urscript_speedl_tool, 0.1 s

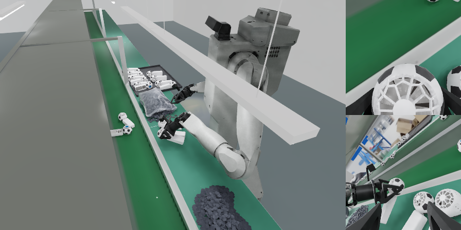R 7 776 1310, -66 9 -75, -50 70 52, 55. L -65 870 1050, -68 71 16, 24 1 97, 69. Camera 965, 0 56 83, 100 0 0

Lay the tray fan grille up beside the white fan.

speedl(in_tool([-0.019, 0.000, -0.007, -0.04, -0.14, -0.12]), a=5) # right
rq_move(97) # right
speedl(in_tool([-0.068, 0.021, 0.029, 0.07, -0.14, -0.06]), a=5) # left
rq_move(174) # left
